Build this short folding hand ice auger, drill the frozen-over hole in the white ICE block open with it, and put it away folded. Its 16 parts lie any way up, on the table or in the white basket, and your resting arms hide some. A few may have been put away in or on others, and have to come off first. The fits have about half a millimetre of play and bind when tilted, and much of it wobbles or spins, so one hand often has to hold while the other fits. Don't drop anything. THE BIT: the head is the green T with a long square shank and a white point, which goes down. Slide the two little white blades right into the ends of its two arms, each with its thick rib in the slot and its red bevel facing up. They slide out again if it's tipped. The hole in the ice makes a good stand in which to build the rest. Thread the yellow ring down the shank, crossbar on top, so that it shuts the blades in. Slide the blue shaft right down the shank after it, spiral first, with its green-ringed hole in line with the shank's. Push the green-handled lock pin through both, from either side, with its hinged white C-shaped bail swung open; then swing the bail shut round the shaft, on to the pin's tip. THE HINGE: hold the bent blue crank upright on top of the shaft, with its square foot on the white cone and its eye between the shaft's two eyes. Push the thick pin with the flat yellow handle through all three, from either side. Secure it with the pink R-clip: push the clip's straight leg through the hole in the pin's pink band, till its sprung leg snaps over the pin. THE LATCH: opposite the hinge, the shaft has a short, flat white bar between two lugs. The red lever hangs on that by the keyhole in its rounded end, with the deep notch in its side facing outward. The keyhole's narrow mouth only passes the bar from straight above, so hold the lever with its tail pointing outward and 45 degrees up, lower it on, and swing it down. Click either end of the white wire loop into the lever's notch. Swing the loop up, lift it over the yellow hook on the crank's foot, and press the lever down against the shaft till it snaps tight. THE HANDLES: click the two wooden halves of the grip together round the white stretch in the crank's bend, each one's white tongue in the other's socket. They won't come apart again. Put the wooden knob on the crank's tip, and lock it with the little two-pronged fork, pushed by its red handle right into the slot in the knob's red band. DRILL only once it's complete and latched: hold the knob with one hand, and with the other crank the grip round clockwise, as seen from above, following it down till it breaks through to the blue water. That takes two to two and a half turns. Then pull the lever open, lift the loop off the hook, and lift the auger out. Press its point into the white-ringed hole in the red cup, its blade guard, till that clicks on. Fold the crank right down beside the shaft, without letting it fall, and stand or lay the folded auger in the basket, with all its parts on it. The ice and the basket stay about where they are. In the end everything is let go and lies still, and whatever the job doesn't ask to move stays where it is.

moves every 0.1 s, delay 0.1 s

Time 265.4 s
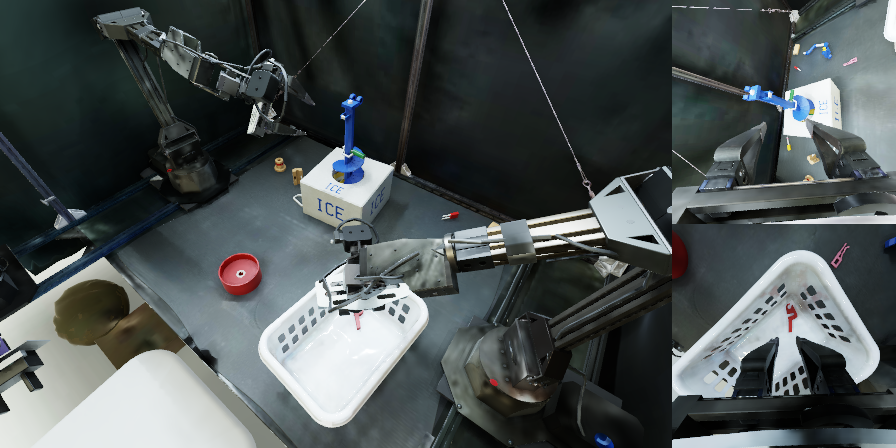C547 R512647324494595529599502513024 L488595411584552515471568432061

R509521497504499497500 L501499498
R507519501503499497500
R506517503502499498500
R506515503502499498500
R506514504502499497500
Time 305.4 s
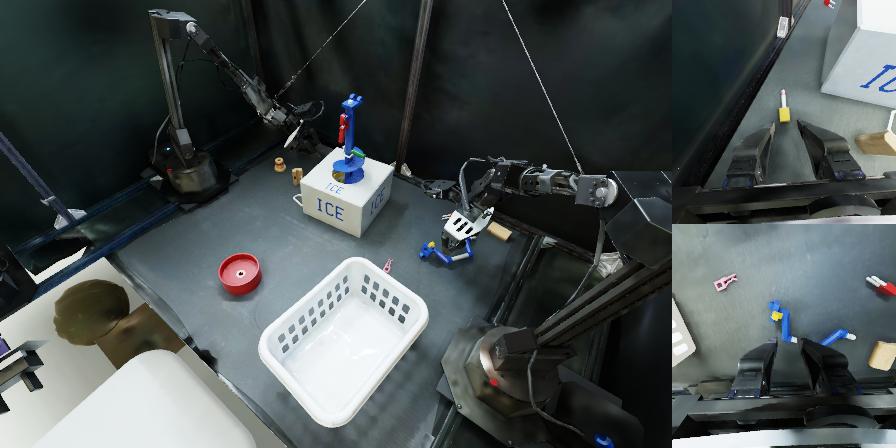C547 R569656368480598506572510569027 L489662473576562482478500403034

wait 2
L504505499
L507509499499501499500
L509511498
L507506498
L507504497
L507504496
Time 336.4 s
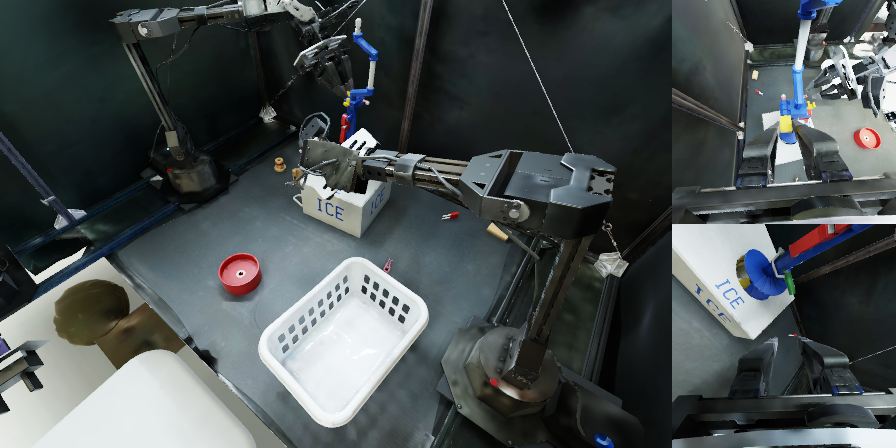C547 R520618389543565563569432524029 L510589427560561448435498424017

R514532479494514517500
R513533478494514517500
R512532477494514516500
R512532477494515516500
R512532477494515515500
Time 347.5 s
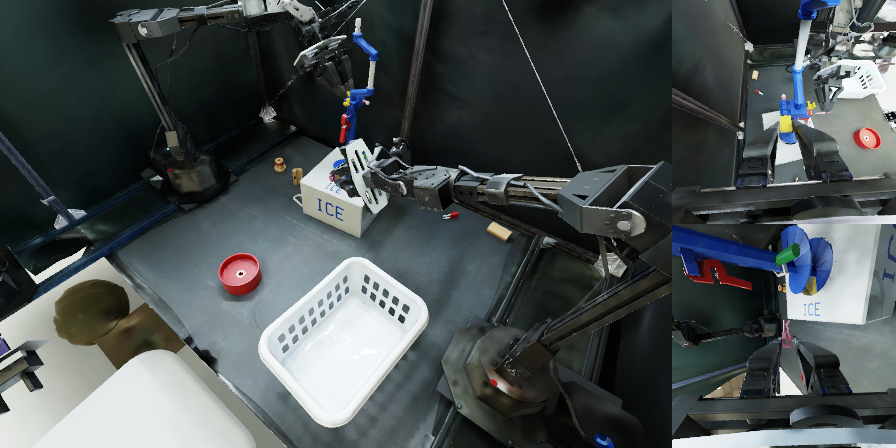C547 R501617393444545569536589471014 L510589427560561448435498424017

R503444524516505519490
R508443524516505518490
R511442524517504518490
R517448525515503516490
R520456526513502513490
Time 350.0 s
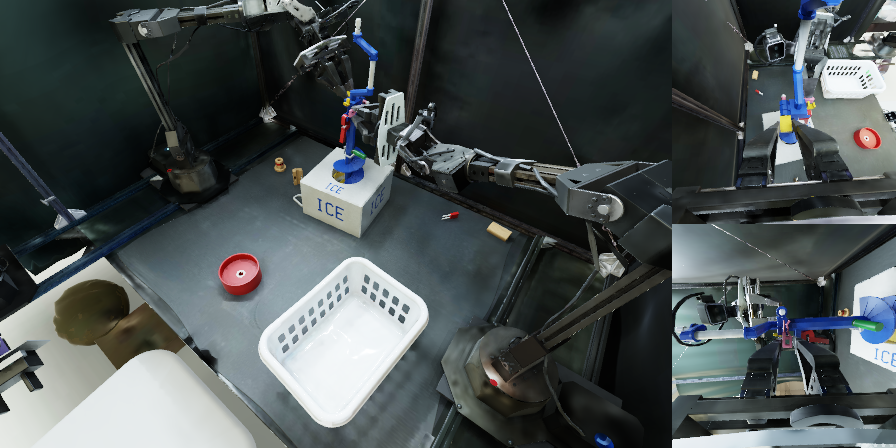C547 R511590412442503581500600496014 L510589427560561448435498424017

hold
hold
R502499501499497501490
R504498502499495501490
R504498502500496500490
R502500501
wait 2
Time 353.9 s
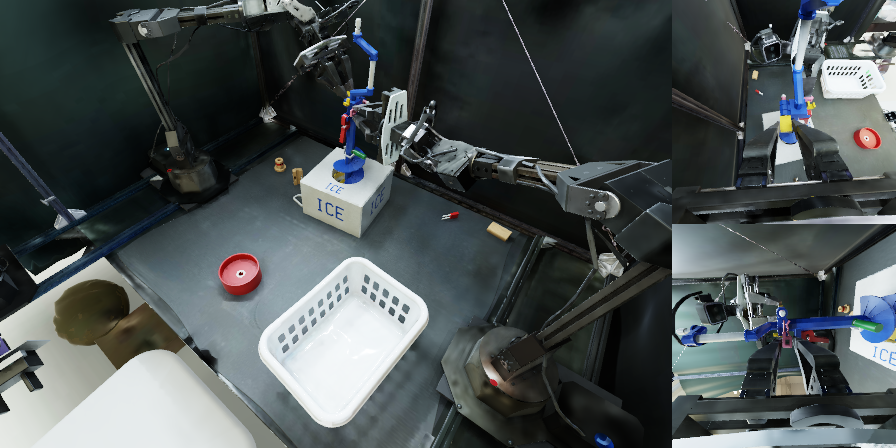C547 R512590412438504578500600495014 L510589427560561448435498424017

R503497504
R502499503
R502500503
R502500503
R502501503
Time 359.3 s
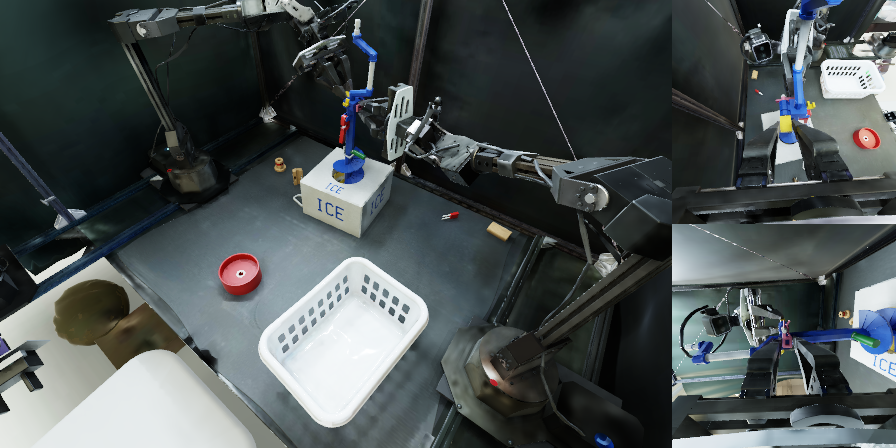C547 R515589416439503579499600495014 L509589426560561448436498424017

R498501497 L503500503
R498500497 L503501503
R498500498 L502500503
R497500498 L501500503
R497500499 L501501503
R498500499 L501501502
R498499499 L501501502
R498500499 L500500502
R497499498 L500500502
R498500499 L500500502
R498500499 L500500502
R498500499 L500500502
R498500499
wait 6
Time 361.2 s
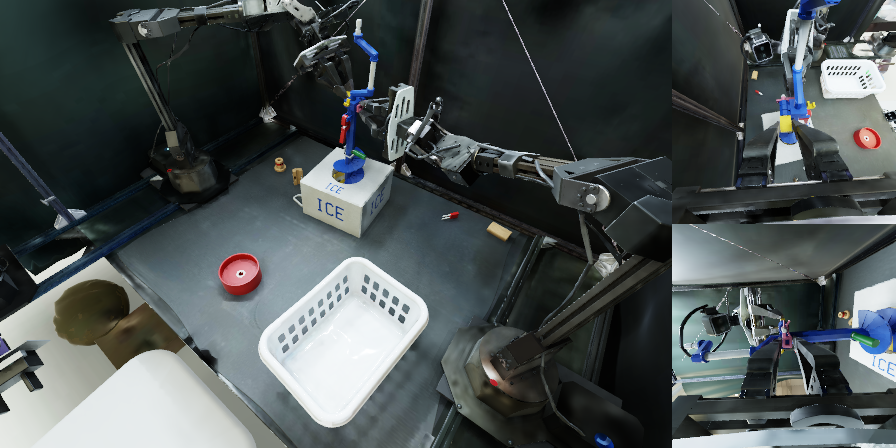C547 R516589416439503579499600495014 L510589426560561448435498424017

R499500499500500500514 L500501500500500500514
R499500500500500500512 L500500500500500500512
R499500500500500500509 L500501500500500500510
R505501503
R507501504
R506501503
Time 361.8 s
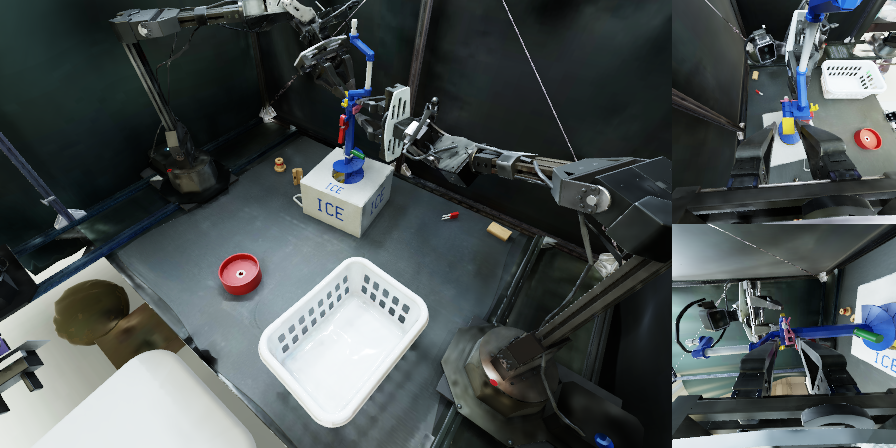C547 R513589415437503578499600496025 L510589427560561448436498424028

R505501503
R504501502
R502501501
hold
hold
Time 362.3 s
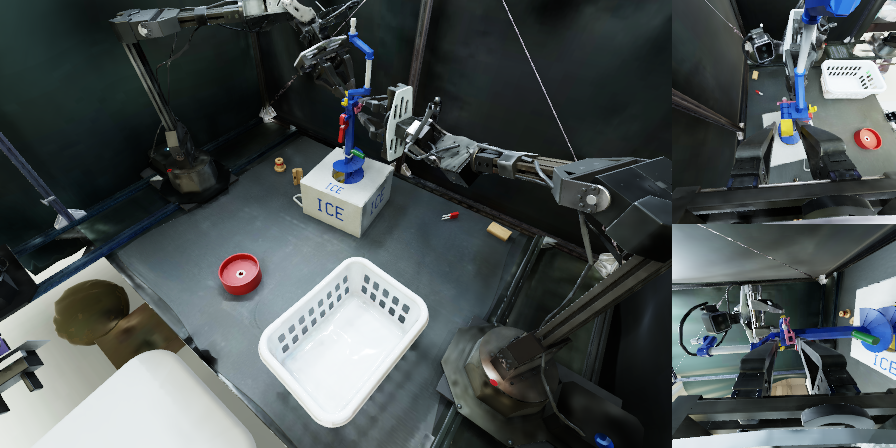C547 R515589416438503579499600496025 L510589427560561448435498424028

hold
hold
hold
hold
hold
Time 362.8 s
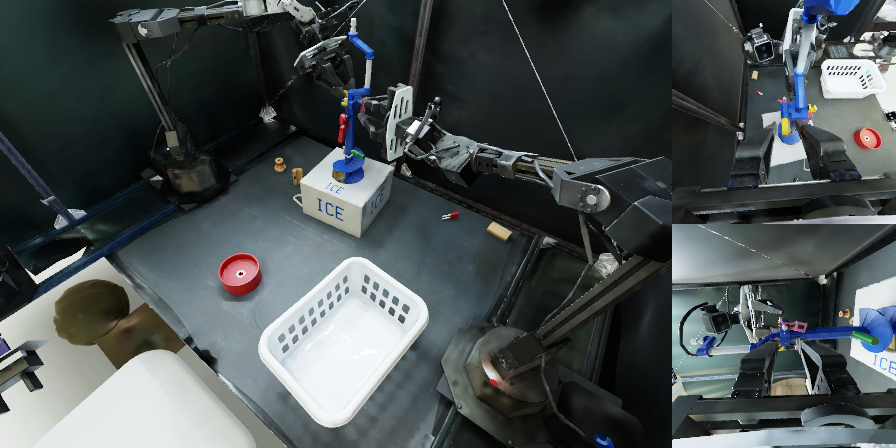C547 R515589416438503579499600496025 L510589427560561448435498424028

hold
hold
R506500494 L494494505
R511499487 L489488510
R515498481500500500536 L484482515500499500518
R517497479501500500536 L481476516499499499518
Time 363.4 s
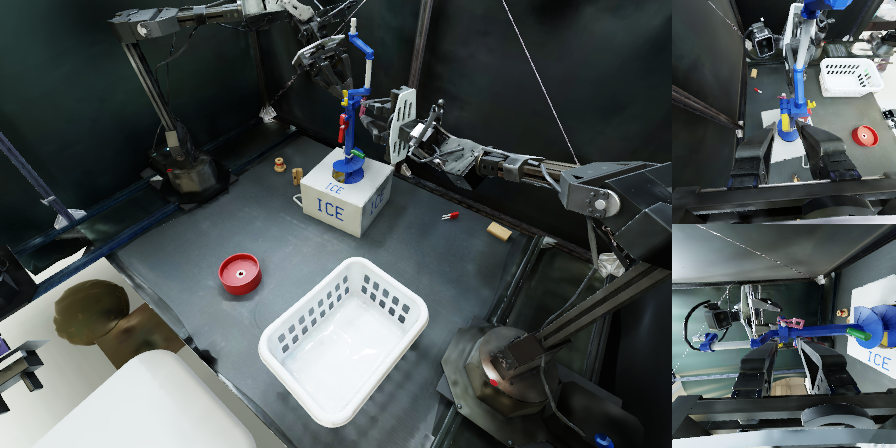C547 R517590413439504579500600495032 L508589428559562448435497424032

R516499478504497496522 L479479514496495502510
R514502477507494493500 L478483511493491506500
R507507481509491490500 L479493505490488509500
R501510486509489488500 L481502501490487511500
R496513489510488487500 L483510498490486512500
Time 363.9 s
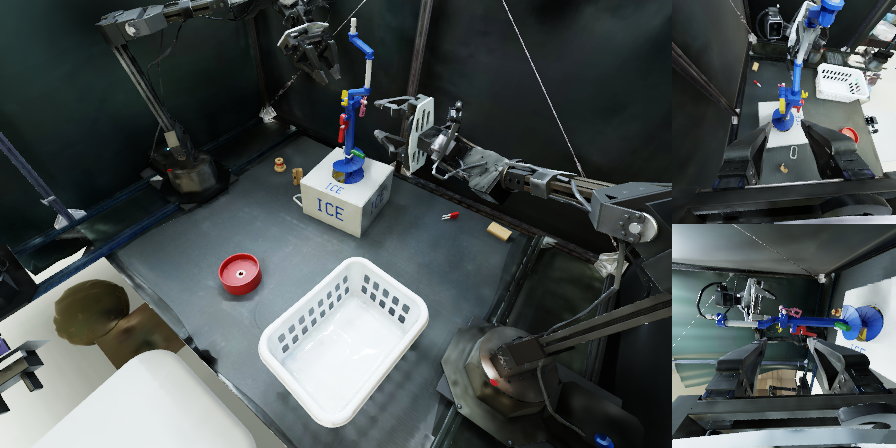C547 R523590404433502574509599505060 L499584433559562449445484418046

R494516491510487487500 L484513496490486512500
R493520493508486487500 L485514495490486512500
R493521494508486487500 L486515494490487511500
R492520495509486488500 L487516492490487511500
R493518496509486489500 L487517492490487512500
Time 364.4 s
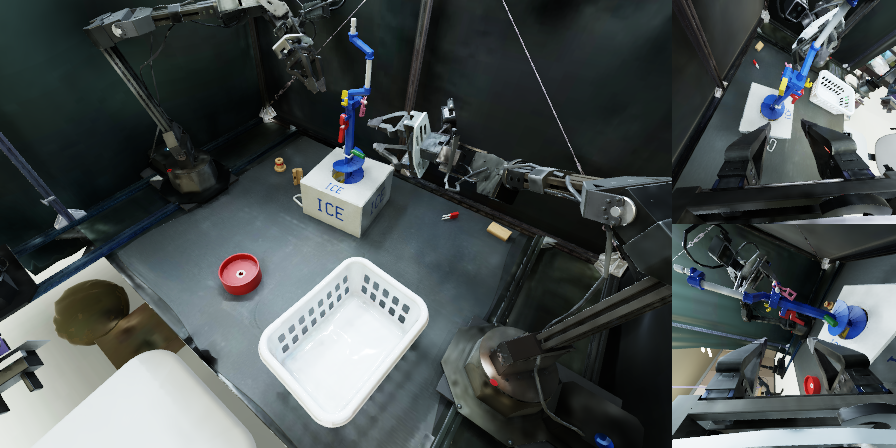C547 R521596399421507561525595521060 L493589433558565451468463413046

R494516497507487491500 L486518492490487512500
R495513498507488492500 L486519493491486512500
R497507500504493496500 L487519493491486512500
R499502502502497499500 L487519493491487512500
R499498503 L487519494491486512500
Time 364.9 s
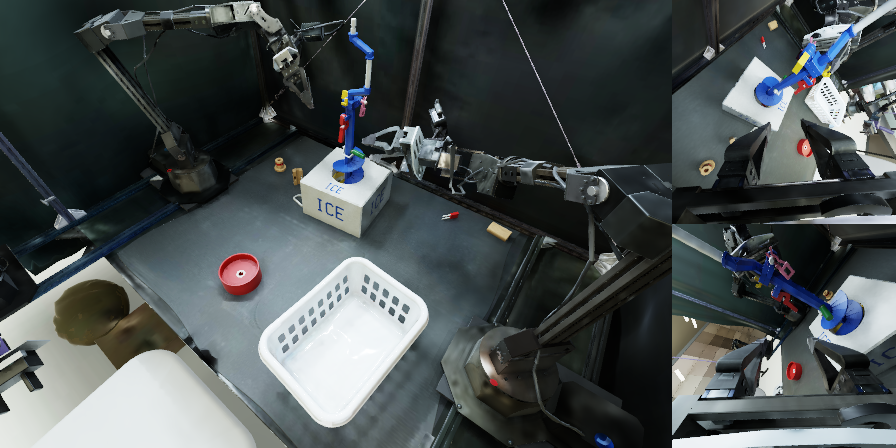C547 R518604396412513547532587537060 L487599430555569454501444417046

R500497504 L487520494491486512500
R500497504 L487521494492486512500
R500498504 L487521495492486512500
R500498503 L487520495492486512500
R500499502 L488521496492486512500
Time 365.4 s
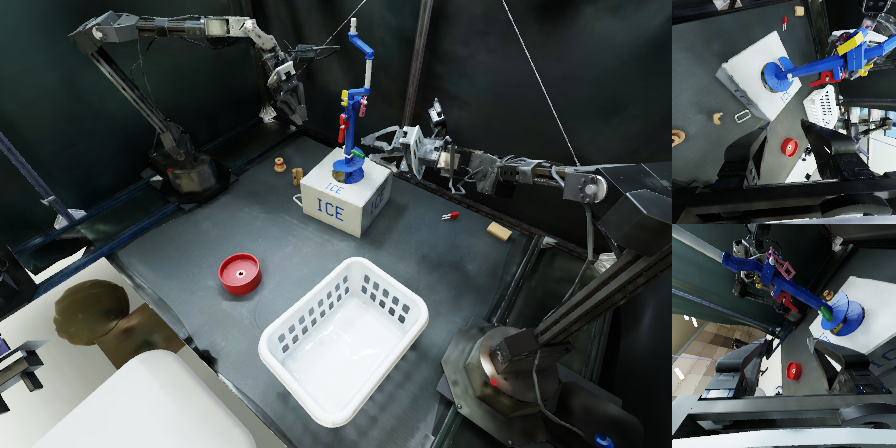C547 R518604397412512546532587537060 L481607428552573456531435430046

L488520495493486512500
L488521496493486512500
L488521496493486512500
L488520497493485512500
L488521497494485512500
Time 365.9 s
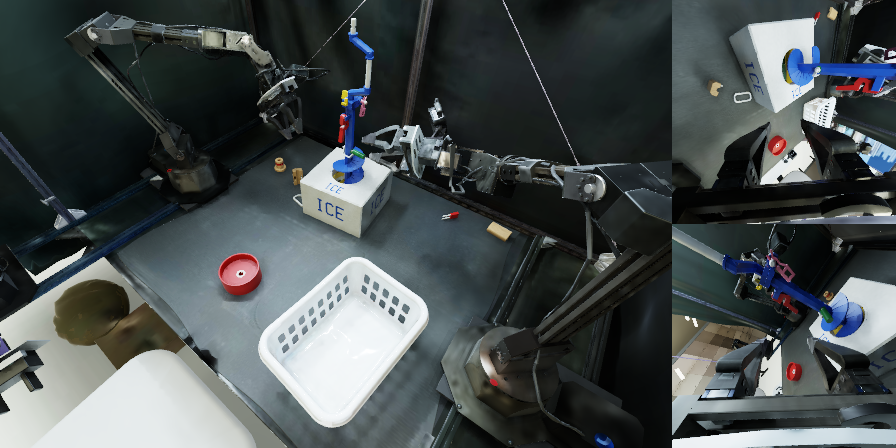C547 R518603397412512547532587537060 L476616426548577458559436450046

L489520497494485512500
L489521497494486512500
L489521498494485512500
L490520499494485512500
L491520498494485512500
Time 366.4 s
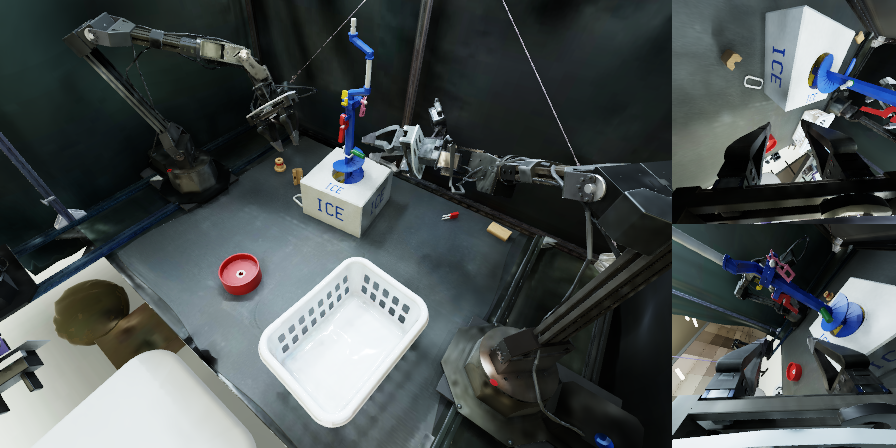C547 R518603397412512547532587537060 L471624426543581461580445476046

L491520499495485512500
L492520498495485512500
L493520499495484512500
L493521500495484513500
L494521500496484513500
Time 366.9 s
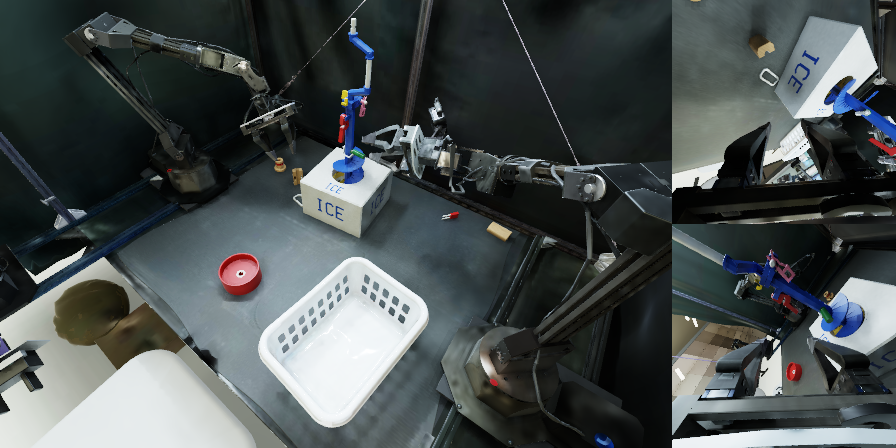C547 R518603397412512547532587537060 L468631425539584463591459504046

L495521500496484513500
L497521500496484513500
L498521501496484513500
L500521501496484512500
L502522501496484513500
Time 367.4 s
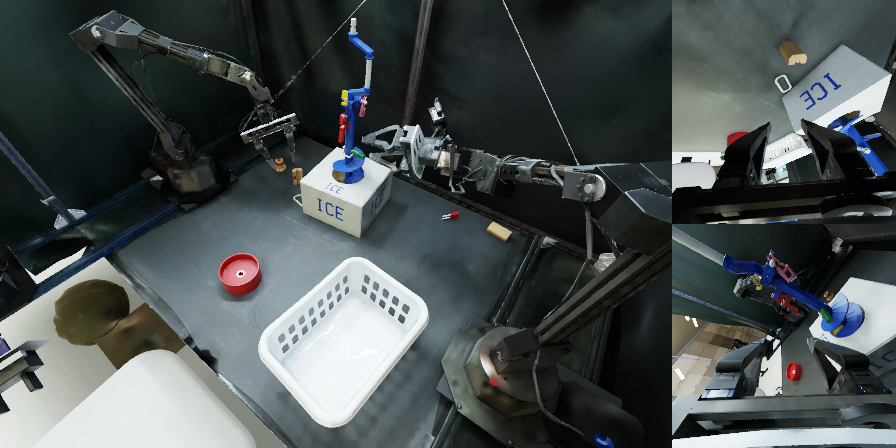C547 R518603397412512547532587537060 L467638426533588466592478532046

L505523500497483513500
L507523500497483512500
L512525499498485510500
L513525499499488508500
L513522497499491507500
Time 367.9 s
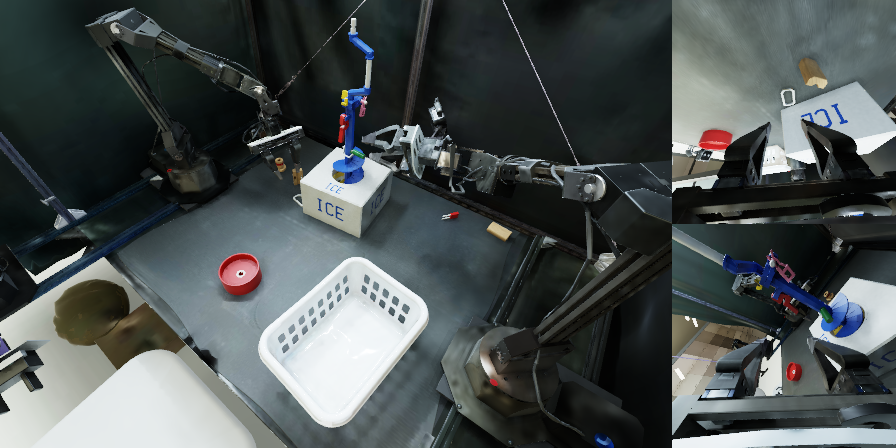C547 R518603397412512547532587537060 L470648427526591469582496557046

L509514497500495504500
L507511497500498502500
L505512496
L505512496500499501500
L503511495
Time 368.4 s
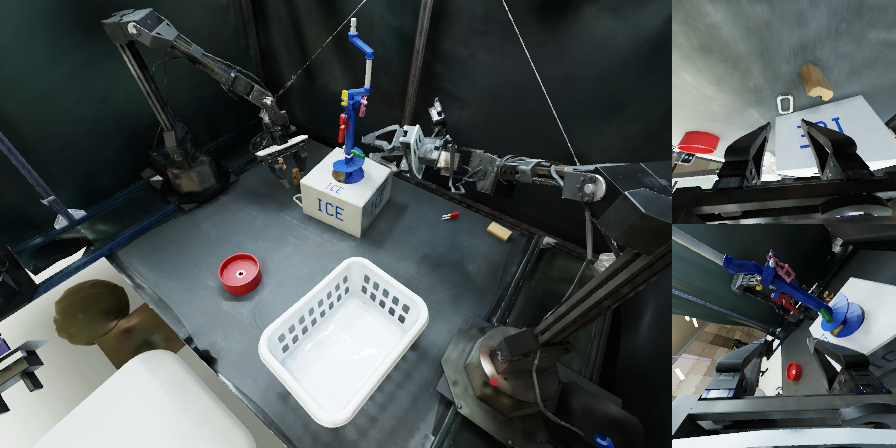C547 R518603397412512547532587537060 L474654426525592470577500563046

L502511496
L501511496
L500511496
L499511496
L498508497
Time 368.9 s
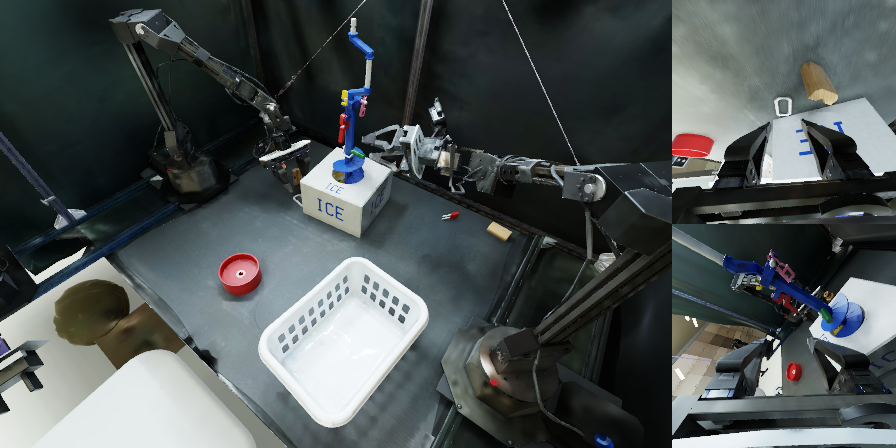C547 R518603397412512547532587537060 L476657425525592470577500564046

L497506497
L496505497
L496505498
L496505498
L496505498
L497503498
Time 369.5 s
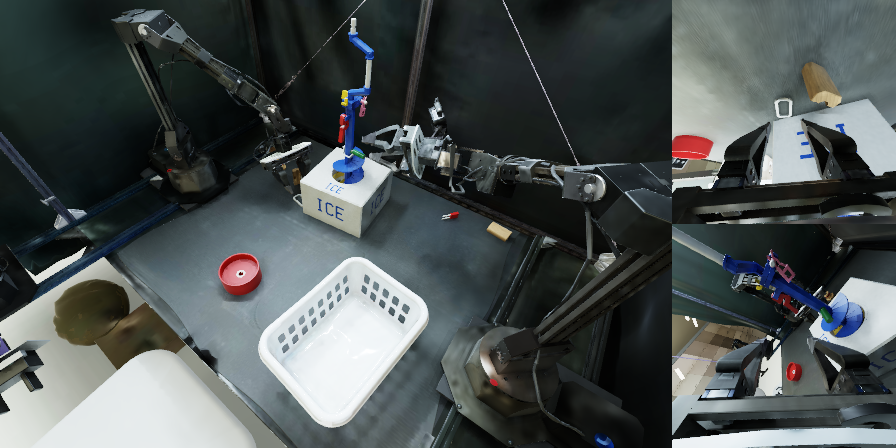C547 R518603397412512547532587537060 L476659425525592470577500564046

L498502499
hold
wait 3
L503505497500499499500
L506509495500498498500
L507510493500498498500
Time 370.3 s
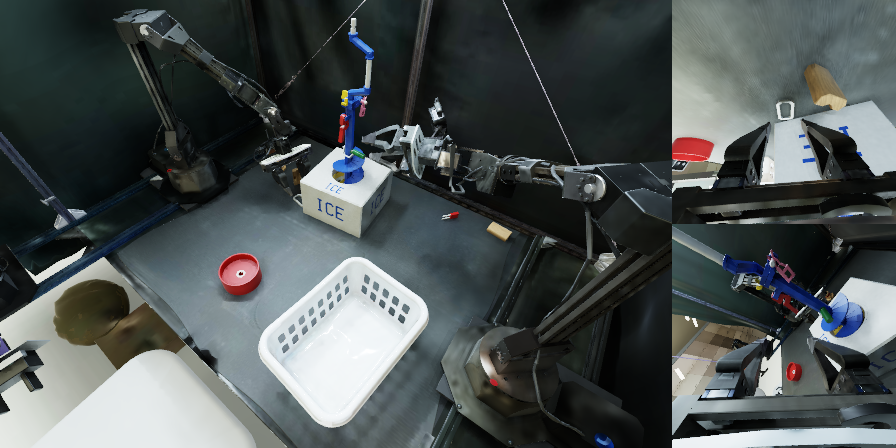C547 R518603397412512547532587537060 L475660424524593471577500564046

L505506495
L504505497
L503506498
L503505498
L503506497
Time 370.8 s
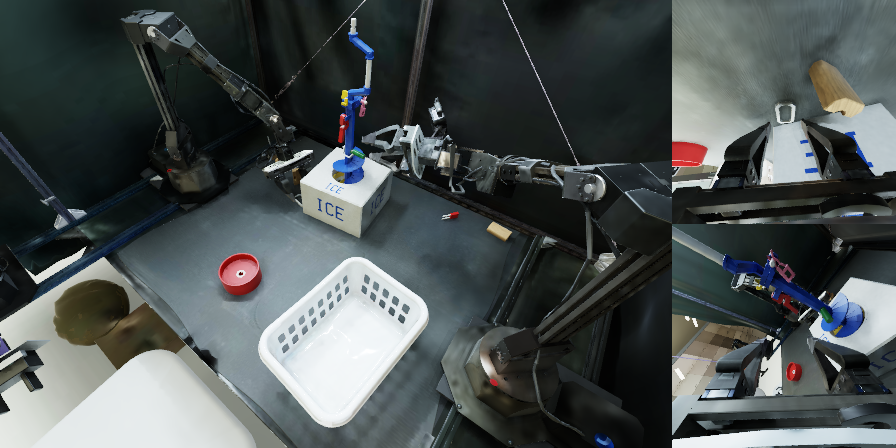C547 R518603397412512547532587537060 L477664422526592471576499565046

L503507497
L503506497
L502503498
hold
hold
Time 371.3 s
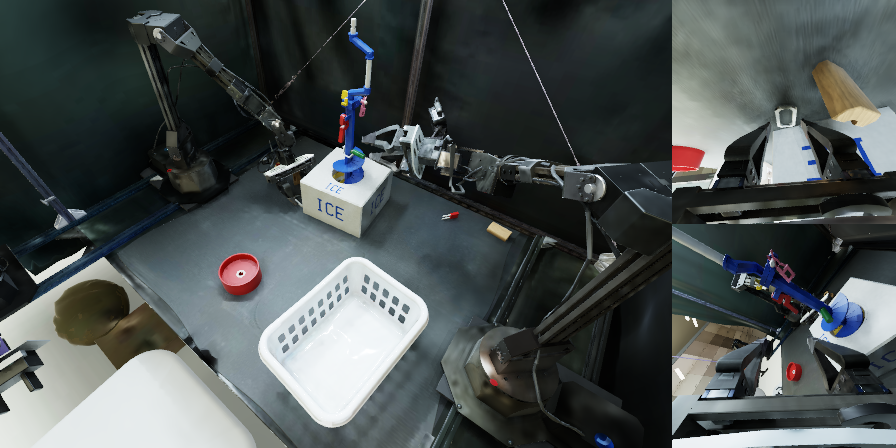C547 R518603397412512547532587537060 L478666421526592471576499565046

hold
hold
L501500500
L501502500
hold
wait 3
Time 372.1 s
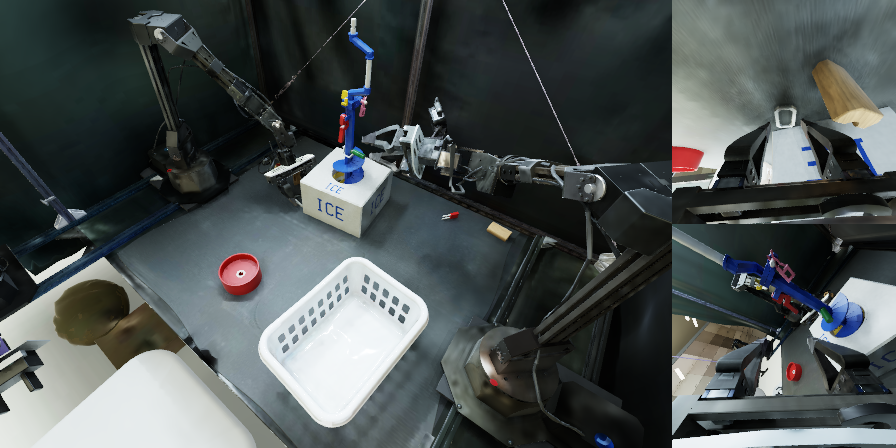C547 R518603397412512547532587537060 L478667421526592471576499565046

hold
hold
hold
hold
hold
hold
hold
hold
hold
hold
hold
hold
L499501500
L499502500
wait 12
L499501500
L499501500500500500460
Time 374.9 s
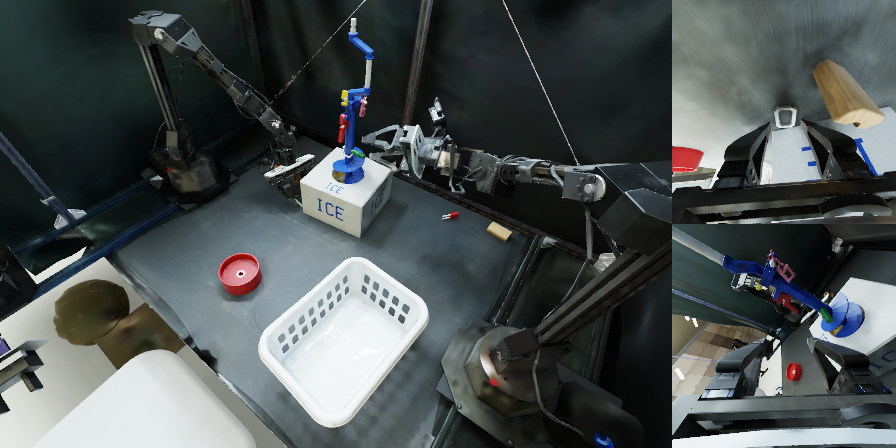C547 R518603397412512547532587537060 L478667421527592471576499565046

L500501500500500500460
L499501500500500500468
L499501500500500500472
L499501500500500500472
L499501500500500500472
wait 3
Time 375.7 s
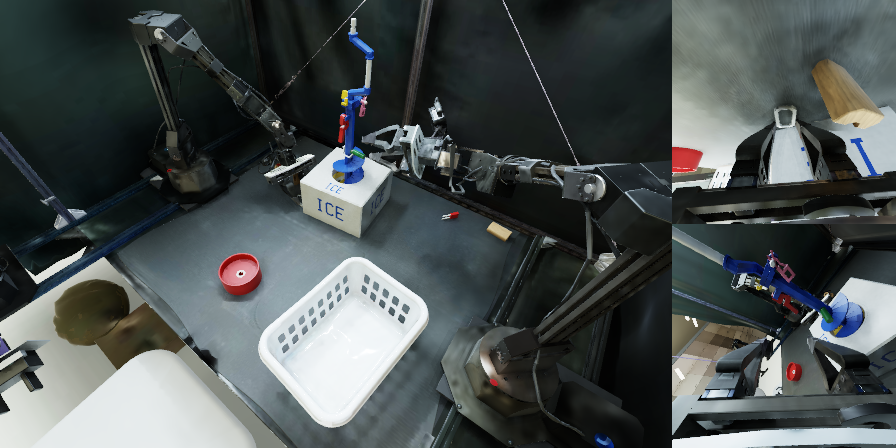C547 R518603397412512547532587537060 L479667421527592471576498565029

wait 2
L497492502
L495483504
L494474505501501499490
L496467505501501496490
L494466502504506494490
L490467499506511493490
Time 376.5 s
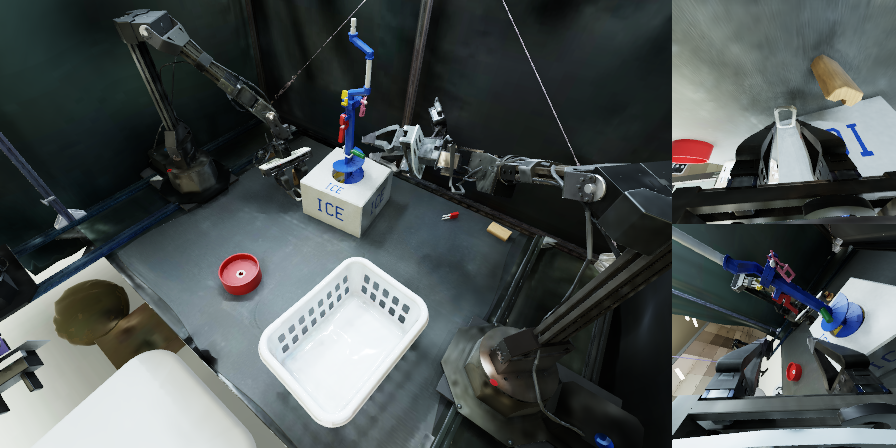C547 R518603397412512547532587537060 L475659421527592471578497562029

L488474497509515495490
L487481496510517497490
L489487498512518499490
L492489500513518500490
L496490502514517501490
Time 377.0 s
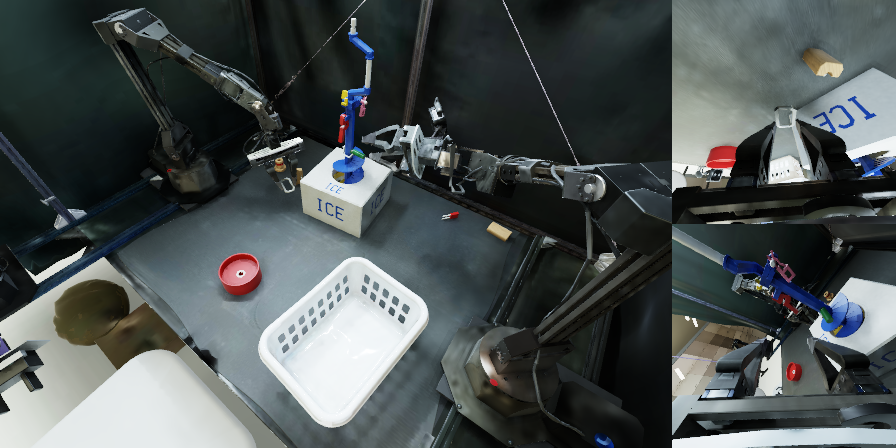C547 R518603397412512547532587537060 L468653421523595479591488541029

L498490504514516501490
L500490506515516501490
L502490507515515501490
L504490508516514501490
L505491509516514501490
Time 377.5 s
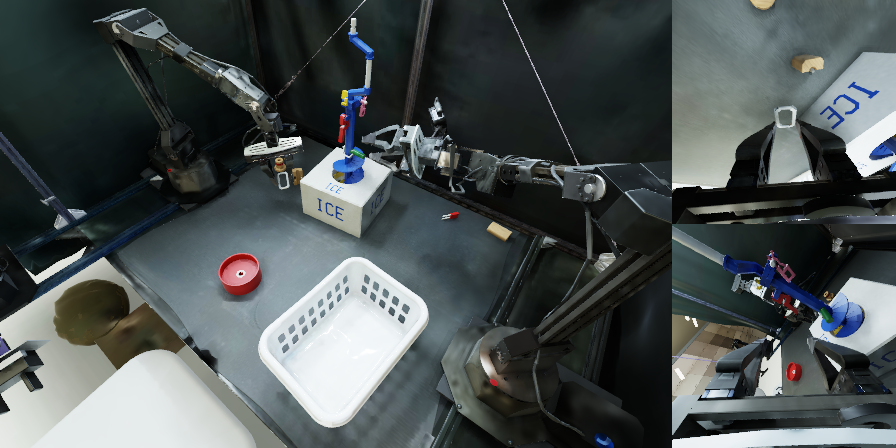C547 R518603397412512547532587537060 L465651423514599496598486513029

L507490510517514501490
L509489511518513501490
L512487511518513500490
L513486511518512499490
L515484511519511499490
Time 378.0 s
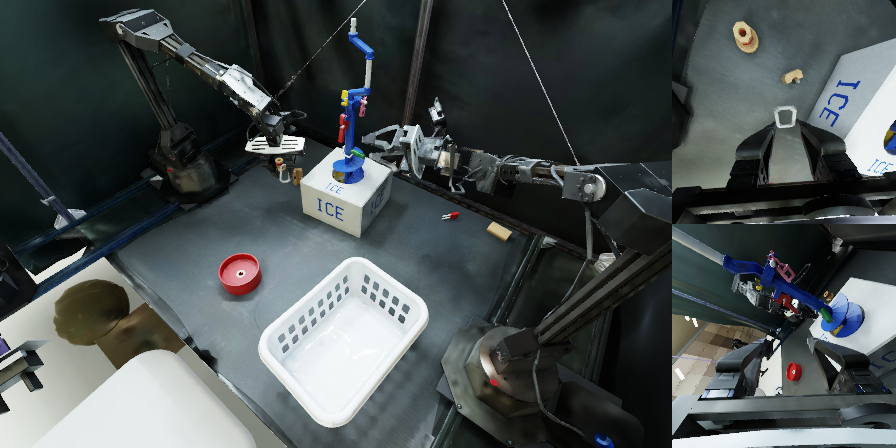C547 R518603397412512547532587537060 L466648427512597519599491488029

L517483510520511499490
L519481509520511498490
L520479508520510497490
L522476506520510496490
L523474504520509495490
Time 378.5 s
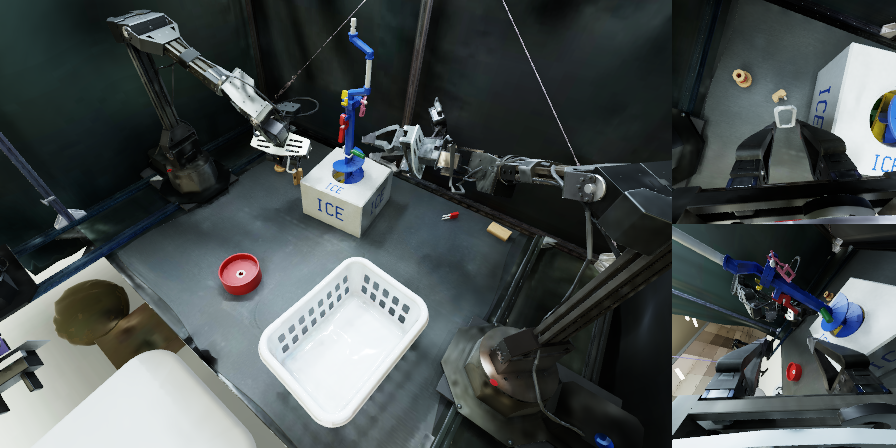C547 R518603397412512547532587537060 L471642431516588545595498469029

L525472501520509494490
L525470499520508493490
L526469496520508492490
L526467494520508491490
L525465491520508490490
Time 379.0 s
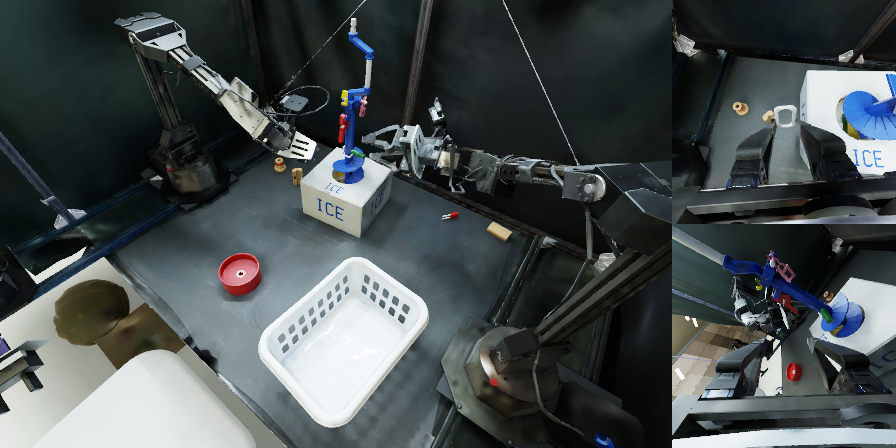C547 R518603397412512547532587537060 L480633431529570566590505456029

L525463489519507489490
L524461484519507488490
L523460481518507487490
L521459477518506486490
L519459475517506485490
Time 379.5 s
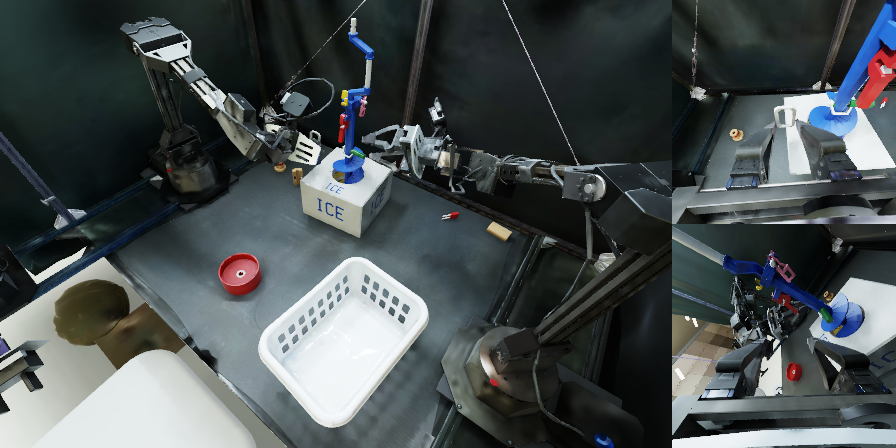C547 R518603397412512547532587537060 L489620425545543578584509447029

L517459472516506483490
L515458469516506483490
L512459467515506482490
L510459465514506481490
L512462472512506482490
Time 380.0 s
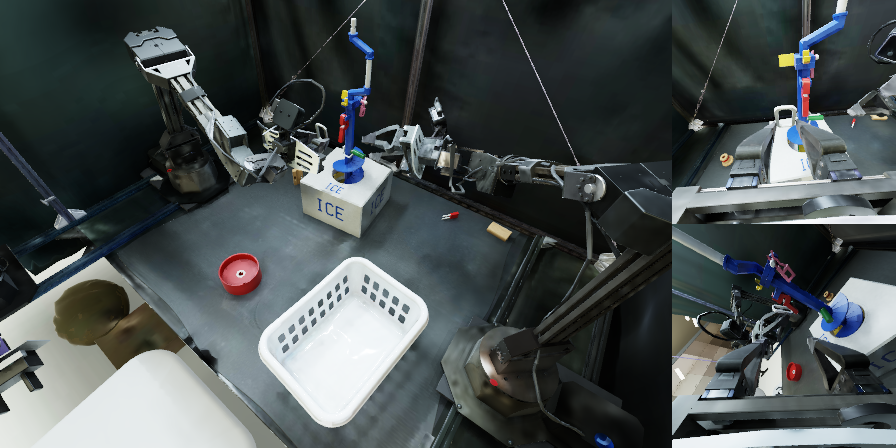C547 R518603397412512547532587537060 L495607412558511580580507441029

L514465480511506483490
L514475494506503487490
L511483503502501492490
L509488508500500495490
L509489510499500496490
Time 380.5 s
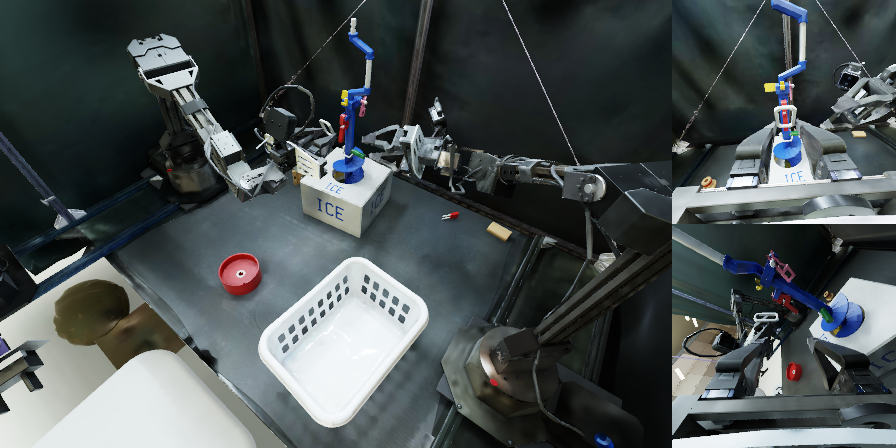C547 R518603397412512547532587537060 L499599405564492576577504436029

L508490511498499496490
L507491511499499497490
L507490511499499497490
L505491508499500497490
L503491506499500497490
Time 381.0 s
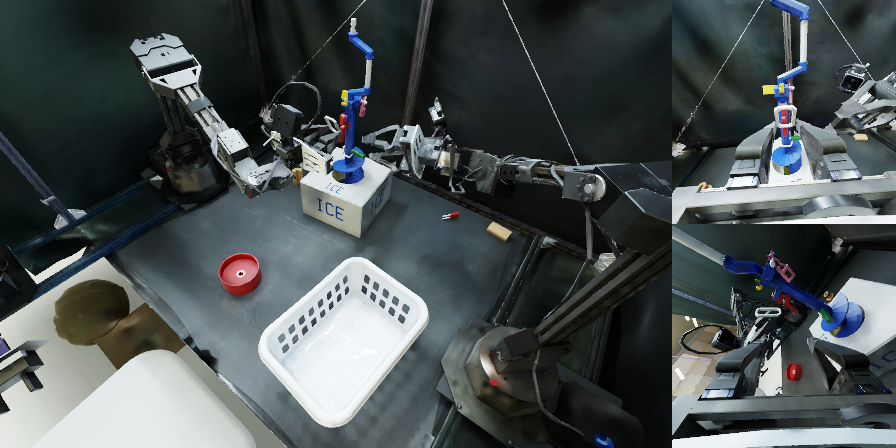C547 R518603397412512547532587537060 L502599408564491576577503436029

L502490505499500497490
L501490505499499497490
L501490505499499497490
L500491505498499497490
L500491503498500497490
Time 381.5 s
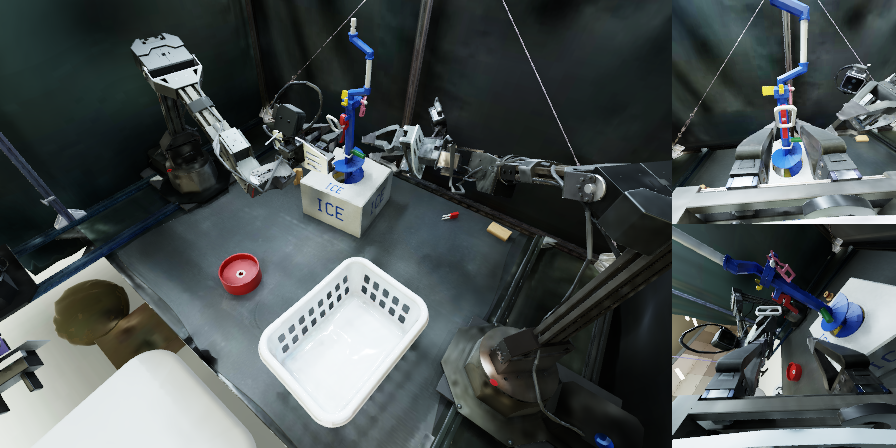C547 R518603397412512547532587537060 L502599408564491576577503436029

L500493502
L500496500
hold
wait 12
L502501502500499501490
L504504504500499503490
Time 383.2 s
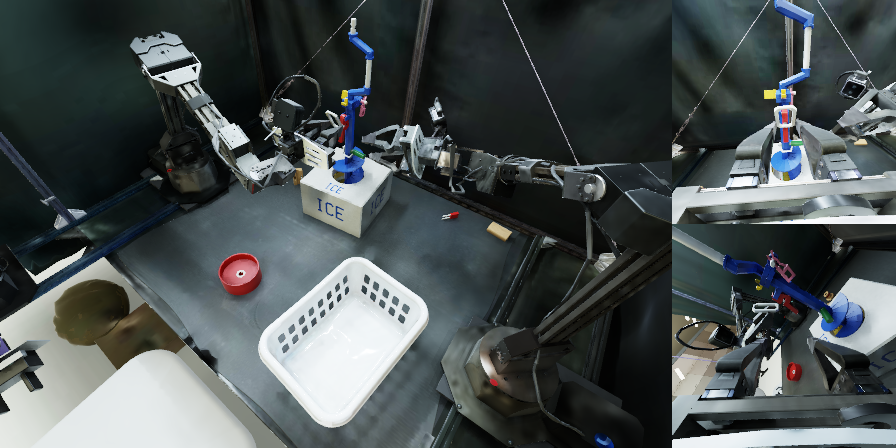C547 R518603397412512547532587537060 L502597409564490576577501436029

L503503504
L502503503
hold
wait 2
L500501501
hold
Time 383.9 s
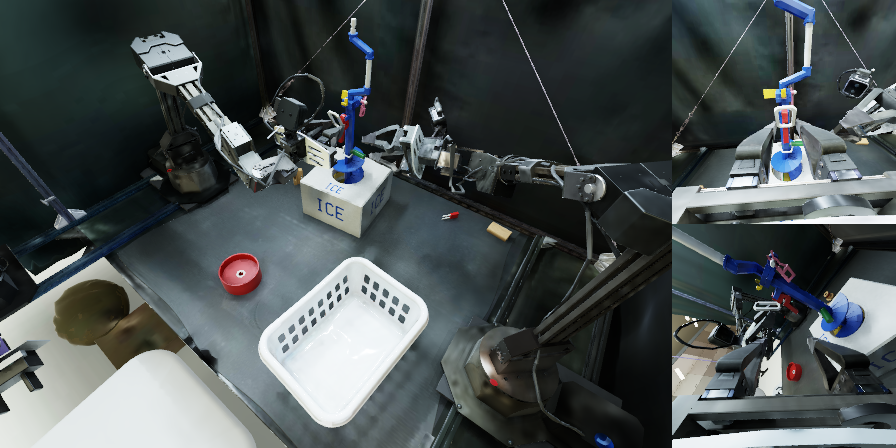C547 R518603397412512547532587537060 L503597410564492577577501436029

L500500502
L500500502
hold
L500501500
L500500501
L501500502
L501501503
L501501503
L501500502
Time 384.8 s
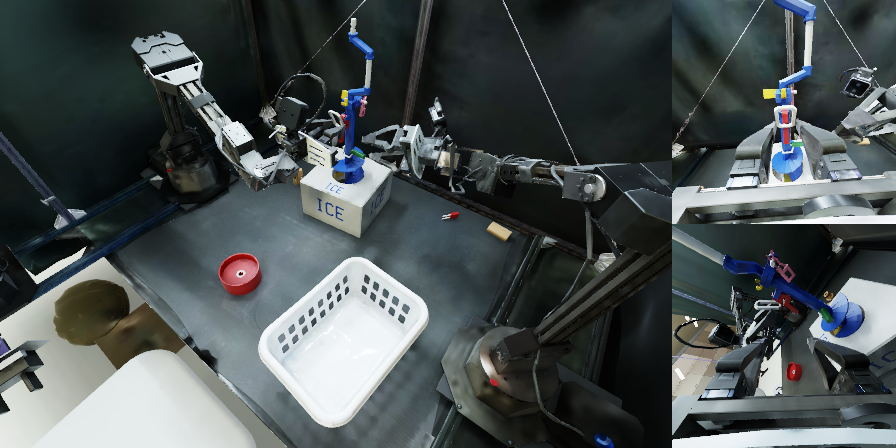C547 R518603397412512547532587537060 L504598411563492577577502437029

L501500502
L501500502
hold
hold
hold
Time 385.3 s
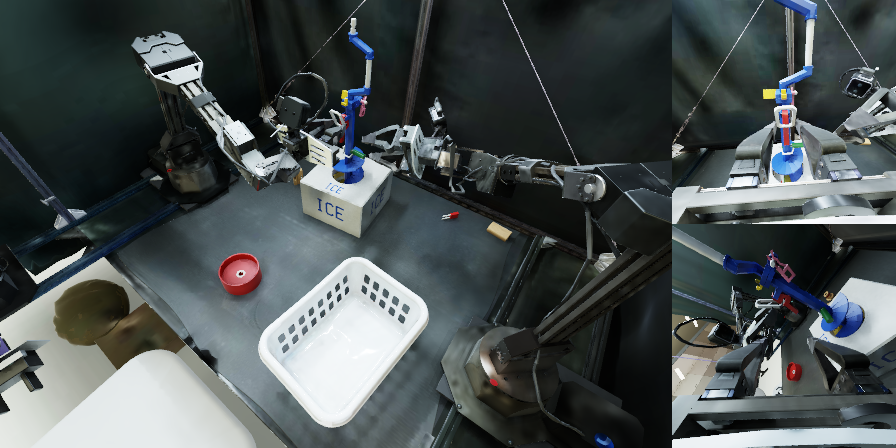C547 R518603397412512547532587537060 L504598411563492577577502437029

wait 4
L501500502
L503500504
L505501506
L505500506
L505500506
L505501506
L505501505
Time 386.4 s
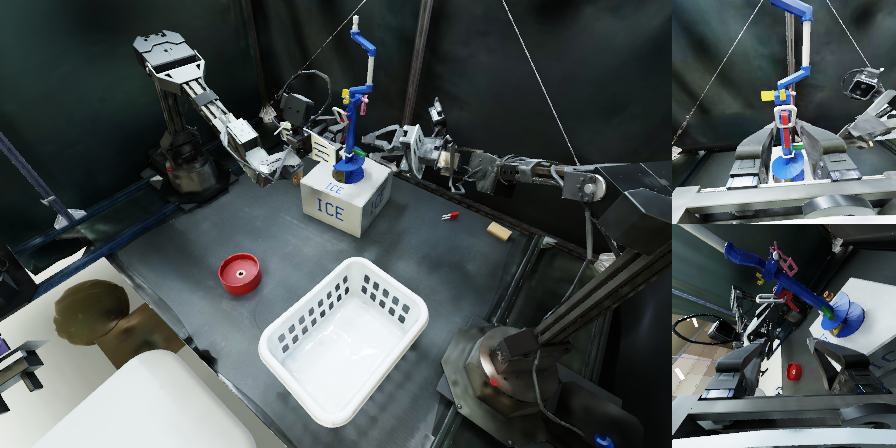C547 R518603397412512547532587537060 L506597414564492577577502436029

L505501506
L504501507
L504502507
L504502507
L503501507
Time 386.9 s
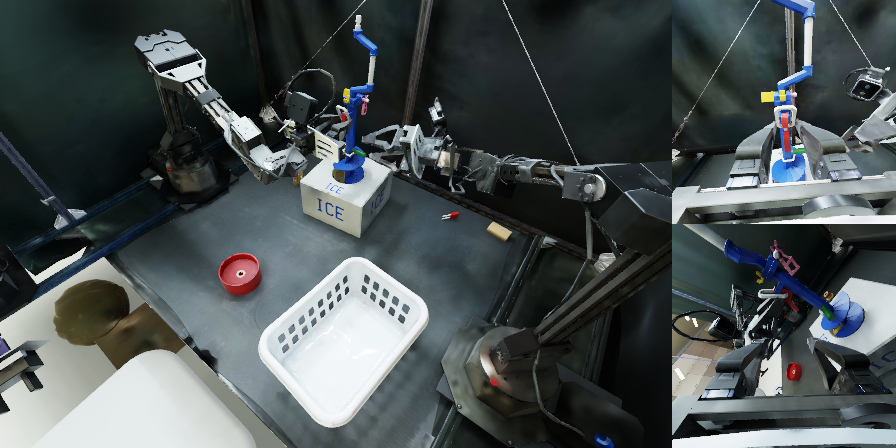C547 R518603397412512547532587537060 L508597415564492577577503436029

L503501508
L504501511
L504501510
L503501510
L503501510
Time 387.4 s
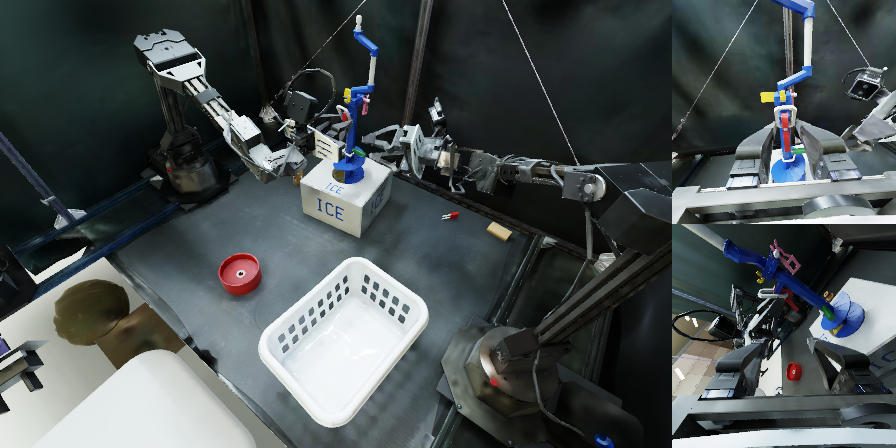C547 R518603397412512547532587537060 L508597415565492576576503435029

L503501510
L503501510
L503501510
L503501509
L503501509
L503501510
L503501510
L503501509
L503501510
L503501510
L503501509
L500500505496497502490
L498500501493497505490
L498501501494497504490
L497501497494498504490
L496501494494498505490
L495500491493499505490
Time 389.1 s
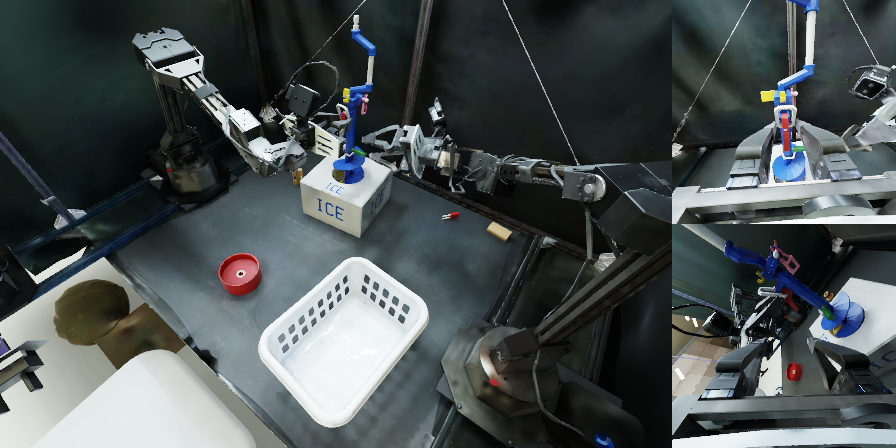C547 R518603397412512547532587537060 L507597416563500578578503437029

L496500491495500503490
L497500490494501504490
L498499490491501506490
L498499490489501508490
L498499490489501508490
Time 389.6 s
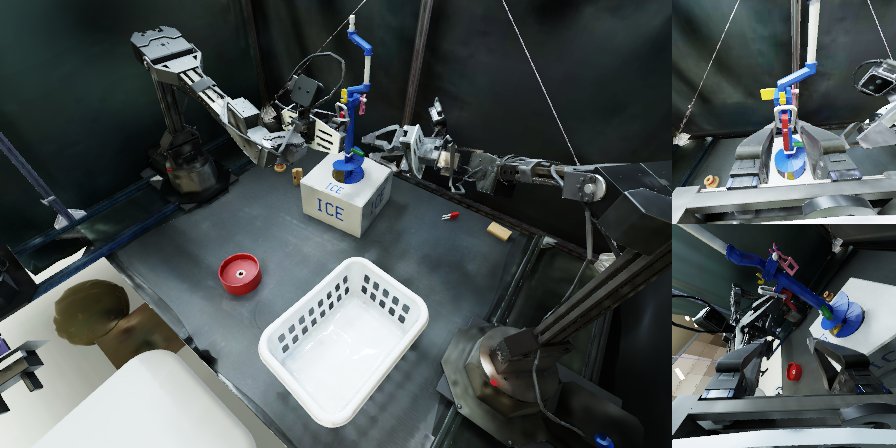C547 R518603397412512547532587537060 L506597416561512579579504439029

L498498490489502507490
L498497491489502507490
L499497492488501507490
L499495493488501507490
L499496494492501505490
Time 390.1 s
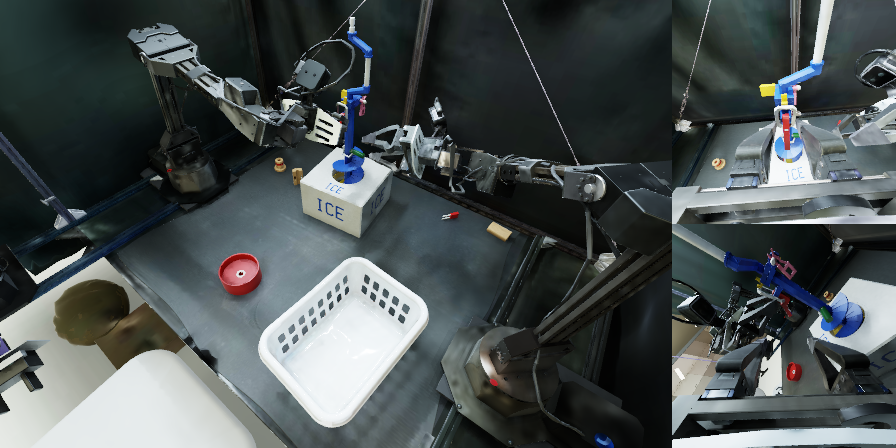C547 R518603397412512547532587537060 L505597414558532575578504438029

L500497494496501502490
L500497493
L500497492
L500498493
L501498493
